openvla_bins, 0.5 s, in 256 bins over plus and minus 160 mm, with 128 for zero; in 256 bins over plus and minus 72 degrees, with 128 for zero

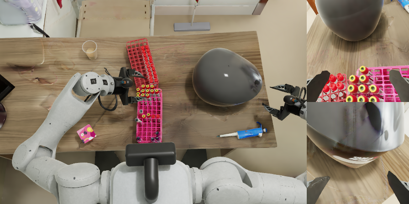R 489 -26 1217, -56 -32 76, 49 -87 0, 81. L -38 -64 1176, 78 -1 63, 8 99 -9, 81. Camera 1268, 0 -34 -94

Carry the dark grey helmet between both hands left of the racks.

136 128 136 127 130 127 255 213 84 171 133 121 146 255
